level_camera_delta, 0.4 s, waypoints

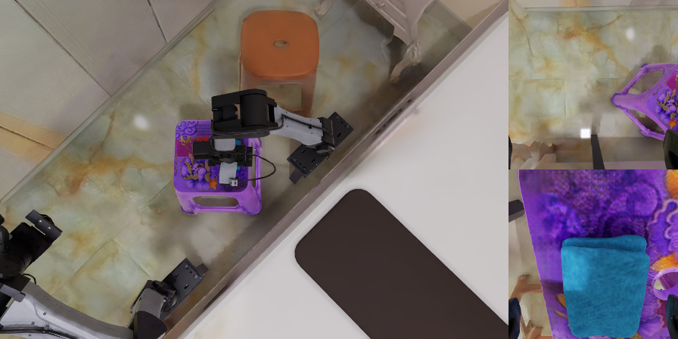R -77 1230 247, 2 100 0, -100 2 2, 98. L -464 752 -10, -33 88 35, 71 -2 71, 98. Camera 1747, 0 99 17, 100 0 0

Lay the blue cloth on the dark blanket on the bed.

R494562498499499502500
